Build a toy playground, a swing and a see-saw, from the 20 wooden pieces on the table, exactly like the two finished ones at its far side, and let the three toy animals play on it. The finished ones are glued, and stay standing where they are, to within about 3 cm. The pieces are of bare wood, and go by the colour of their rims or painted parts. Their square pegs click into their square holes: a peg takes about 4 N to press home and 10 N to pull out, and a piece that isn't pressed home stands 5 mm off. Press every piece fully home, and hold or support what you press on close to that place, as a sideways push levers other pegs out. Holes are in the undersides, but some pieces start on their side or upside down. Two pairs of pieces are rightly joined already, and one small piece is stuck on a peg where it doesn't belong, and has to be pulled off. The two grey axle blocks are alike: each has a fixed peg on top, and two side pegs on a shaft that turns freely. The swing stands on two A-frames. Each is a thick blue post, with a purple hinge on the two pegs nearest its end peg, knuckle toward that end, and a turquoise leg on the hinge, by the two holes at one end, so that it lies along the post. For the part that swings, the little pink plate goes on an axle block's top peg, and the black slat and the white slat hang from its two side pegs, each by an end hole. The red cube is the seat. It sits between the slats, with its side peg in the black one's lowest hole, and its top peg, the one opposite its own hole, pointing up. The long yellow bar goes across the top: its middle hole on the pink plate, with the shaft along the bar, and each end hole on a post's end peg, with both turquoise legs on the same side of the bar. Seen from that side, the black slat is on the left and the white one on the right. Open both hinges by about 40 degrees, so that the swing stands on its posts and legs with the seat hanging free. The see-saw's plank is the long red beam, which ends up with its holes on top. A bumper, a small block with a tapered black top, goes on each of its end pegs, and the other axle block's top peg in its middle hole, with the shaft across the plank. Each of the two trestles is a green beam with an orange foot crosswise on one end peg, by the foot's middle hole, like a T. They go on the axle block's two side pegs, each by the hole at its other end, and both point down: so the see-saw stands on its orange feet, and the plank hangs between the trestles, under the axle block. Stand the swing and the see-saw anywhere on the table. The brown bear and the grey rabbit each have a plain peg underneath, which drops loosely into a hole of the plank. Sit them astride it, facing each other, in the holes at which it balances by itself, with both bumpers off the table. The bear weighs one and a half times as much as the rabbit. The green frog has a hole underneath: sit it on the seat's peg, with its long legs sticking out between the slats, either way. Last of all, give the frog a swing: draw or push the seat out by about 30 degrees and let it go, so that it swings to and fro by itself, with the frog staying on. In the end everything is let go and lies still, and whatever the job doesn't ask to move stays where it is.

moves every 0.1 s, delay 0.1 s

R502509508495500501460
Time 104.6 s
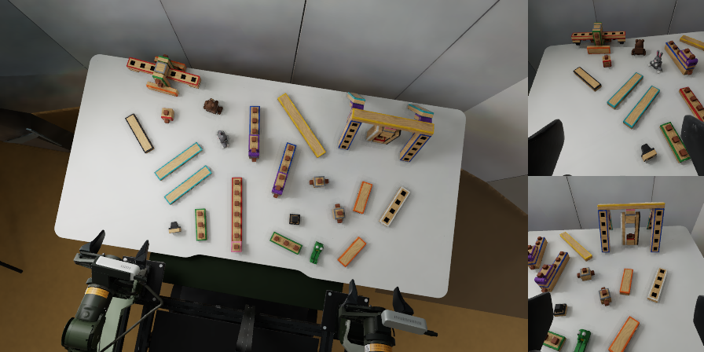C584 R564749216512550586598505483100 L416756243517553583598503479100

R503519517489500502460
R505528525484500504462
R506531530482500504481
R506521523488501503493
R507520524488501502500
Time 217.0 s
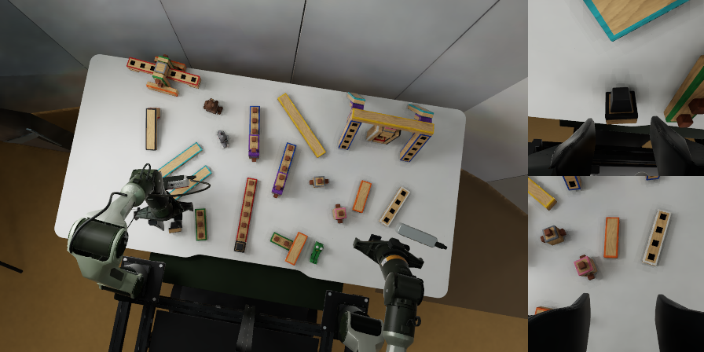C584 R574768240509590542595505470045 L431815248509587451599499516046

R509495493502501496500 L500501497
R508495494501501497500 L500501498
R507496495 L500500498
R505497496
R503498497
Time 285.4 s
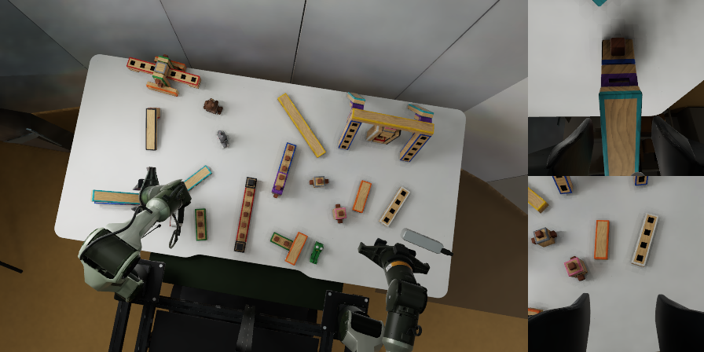C584 R577767238512589544595502469046 L408804267434575500498499400049

L520482502502498497500
L530487504503494491500
L536497504504490485500
L537506507505487481500
L538511510506486480500
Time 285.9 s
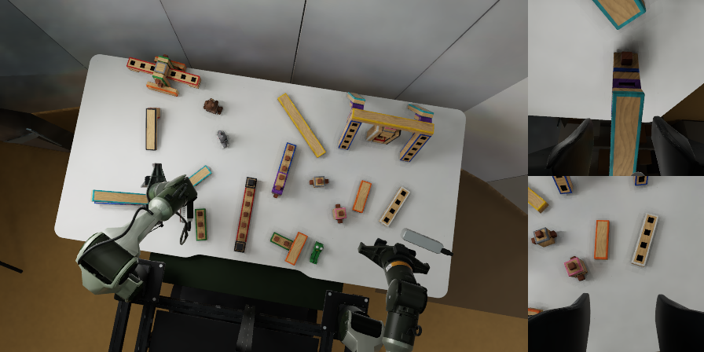C584 R577767238512589544595502469046 L417801269441581500505503400049

L539513514507485479500
L540515516507484478500
L539516518506483479500
L539516519506482479500
L538515521506481480500
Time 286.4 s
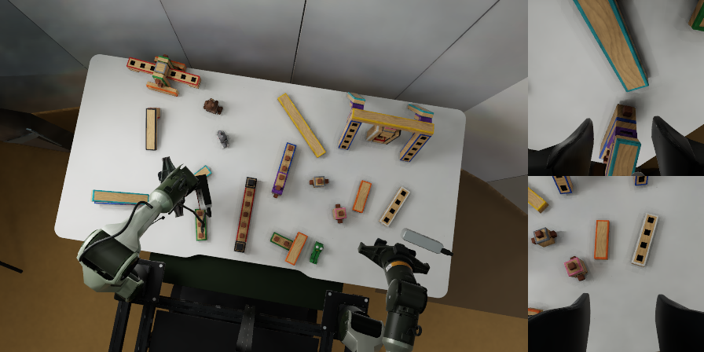C584 R577767238512589544595502469046 L432805274464593497527507404049

L537514522506481480500
L527510517504487486500
L523509517504488487500
L521509517504488488500
L520509518504487488500
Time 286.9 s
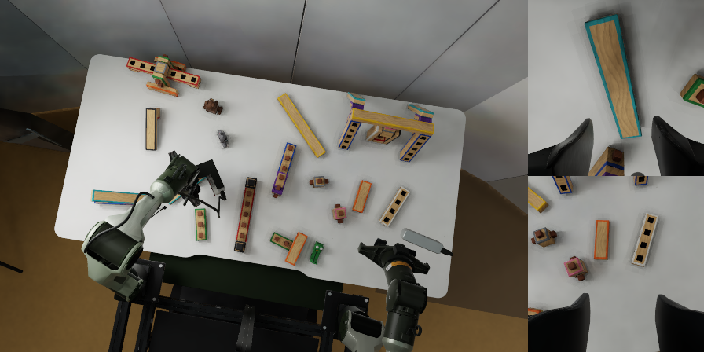C584 R577767238512589544595502469046 L443809279484599496546504411049

L517507516504490491500
L513507514503492493500
L511508512503493494500
L509509511502494494500
L508508511503494494500
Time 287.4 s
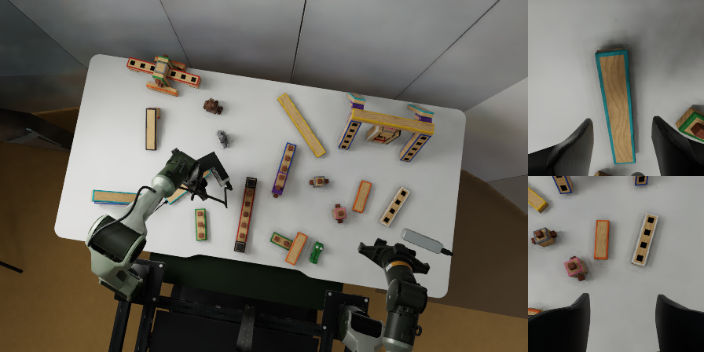C584 R577767238512589544595502469046 L448812283493600496556501417049

L508508511503494495500
L508508511503495495500
L508508511502495495500
L506505509502496496500
L504503508502497497500
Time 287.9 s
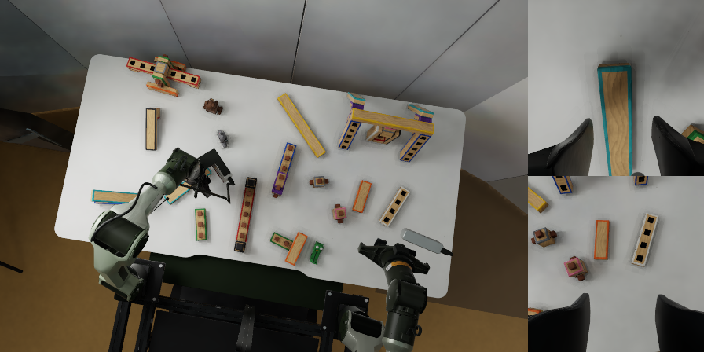C584 R577767238512589544595502469046 L450815284497600497560499420049

L503501507503498498500
L502501507503498498500
L502501507502498498500
L502501506502499498500
L502501505
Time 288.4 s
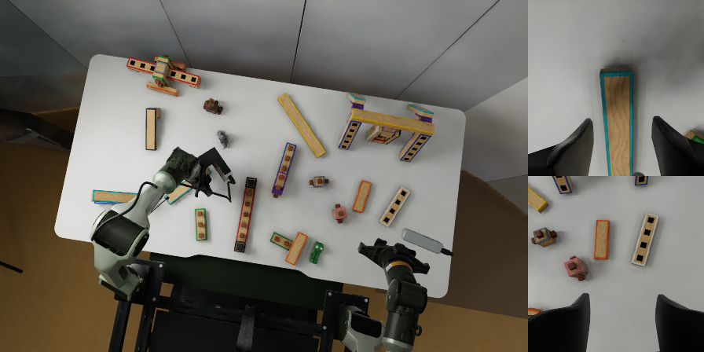C584 R577767238512589544595502469046 L450815286499600498561499421049

L502501503
hold
hold
hold
hold
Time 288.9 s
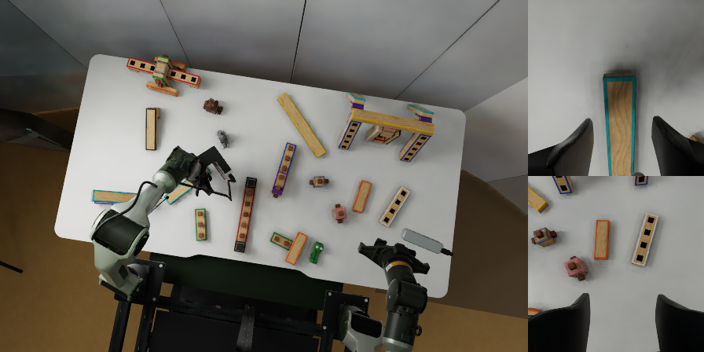C584 R577767238512589544595502469046 L451815286500600499562499421049

L500506500
L500511500
L500514500
L500511499
L499510498
L499509496
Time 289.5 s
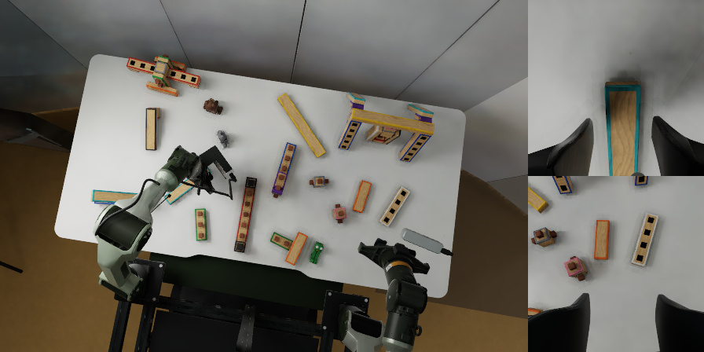C584 R577767238512589544595502469046 L451819287500600500562500422049

L499510496
L498511495
L498512494
L498510494
L499506494
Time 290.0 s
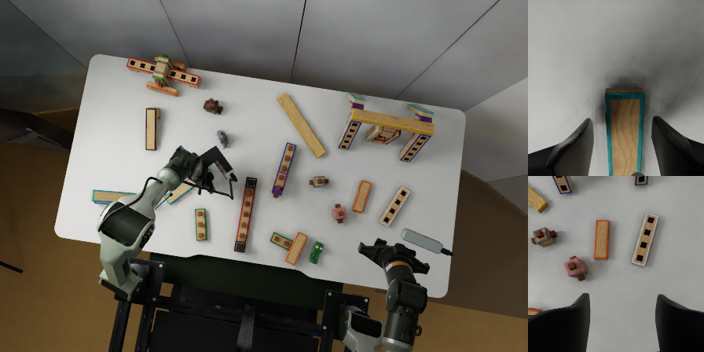C584 R577767238512589544595502469046 L451822288500600500562500422049

L499504494
L498503494
L498503495
L498502494
L498502495
L499501497
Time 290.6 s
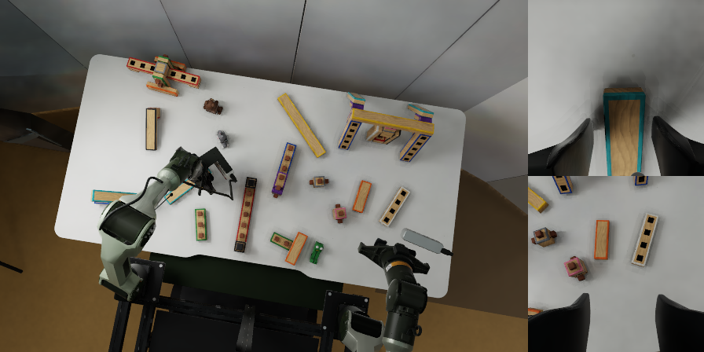C584 R577767238512589544595502469046 L451823287500600499562499422049

hold
hold
hold
L500500500500500500460
L500500500500500500460
L500500500500500500466
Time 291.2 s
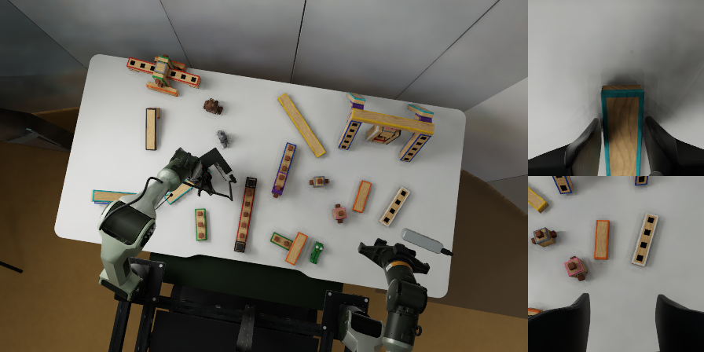C584 R577767238512589544595502469046 L451823287500600499562499422031

L500500500500500500470
L500500500500500500470
L500500500500500500470
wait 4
R499502502498495497500 L501492501
R498503505496490495500 L501485501
R497505508494484492500 L505475507503498499490
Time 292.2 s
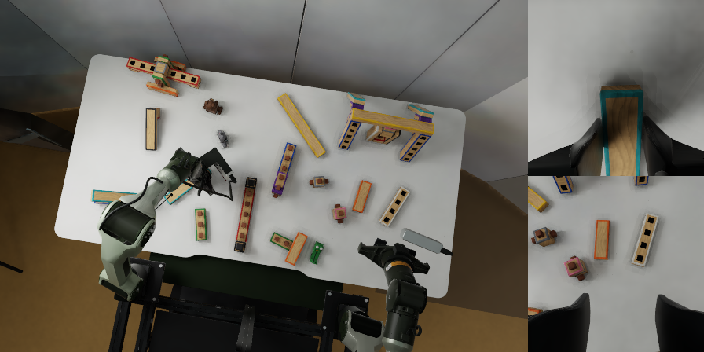C584 R576766238512589544596500472046 L451823287500600499562499422031

R497505510492480490500 L510467513506497497490
R497507511491478490500 L517465521509494495490
R497508511490477489500 L521466526510491494490
R496508511490477489500 L523468528510489493490
R496508511490477489500 L524469528510488493490
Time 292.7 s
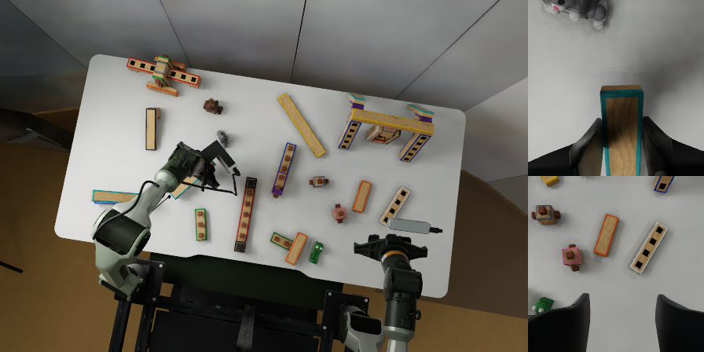C584 R575768243512591539599488498046 L456813293505600507567502426031

R495509510490477490500 L525469527510488492490
R495508510490477489500 L526470527509488492490
R494508510490476489500 L525471525508487492490
R494508511491476489500 L526471526508487491490
R494508511491476489500 L525474524507487491490
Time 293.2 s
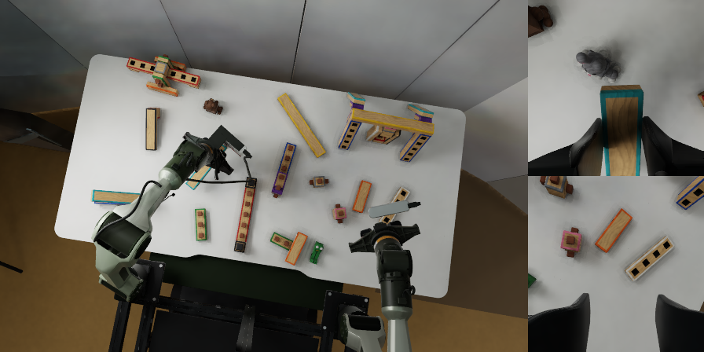C584 R572771248514594531591475534046 L467803303514597520580501440031

R493509511491477489500 L526476523507487491490
R493508512491477489500 L526478522506486490490
R492508512491477489500 L527480521506486490490
R492508512491476489500 L527481521506486490490
R491508512491476489500 L528481520505487490490
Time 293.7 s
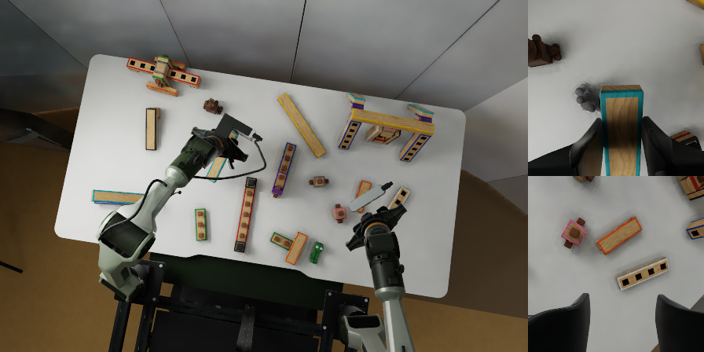C584 R568774253517595527571469564046 L476796309521594529589494455031

R491509512492476489500 L528483519504487489490
R490508512492477489500 L528484518504487489490
R489508513492477489500 L527487516503486489490
R488508513492477489500 L528488515502486489490
R488508513492476489500 L527491514501486489490
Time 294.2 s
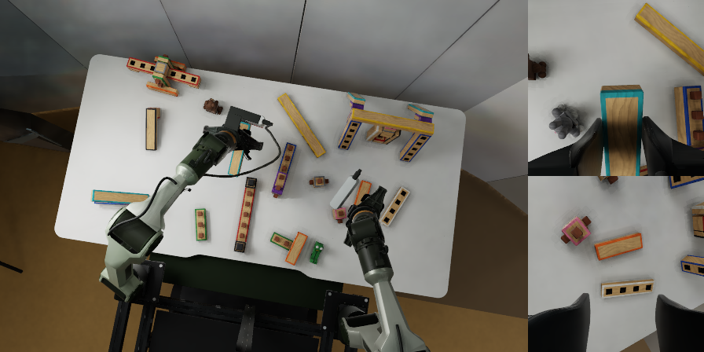C584 R564776259520595525545468583046 L485793314526590534594484471031

R487508513492476489500 L527493513501486489490
R486508513493476488500 L525496511500487490490
R485508513493476488500 L523497510500488491490
R485508514493477488500 L518498508500491493490
R484507514493477488500 L513498506501493495490
